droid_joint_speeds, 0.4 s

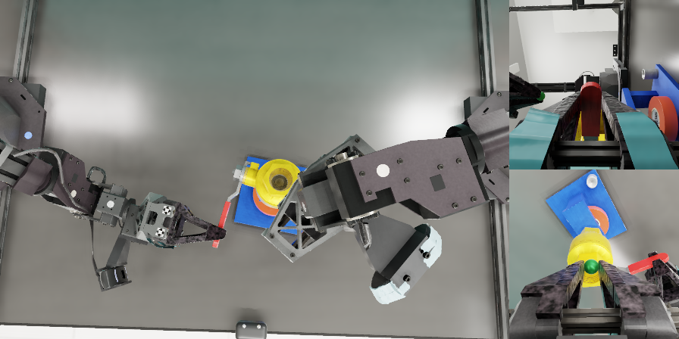R joints 19 11 -11 -4 89 -120, -129 -72 233, 5 3 -100, -76 65 -2, 14. L joints -29 21 52 -16 -73 97, -171 52 129, -24 -97 -1, 3 0 -100, 18. Camera -194 5 811, 18 -1 -98, 3 -100 1

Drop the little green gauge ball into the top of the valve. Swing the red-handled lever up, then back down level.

[-0.16, 0.17, -0.10, 0.09, 0.00, -0.15, 1.00, 0.00, 0.00, 0.00, 0.00, 0.00, 0.00, 0.89]
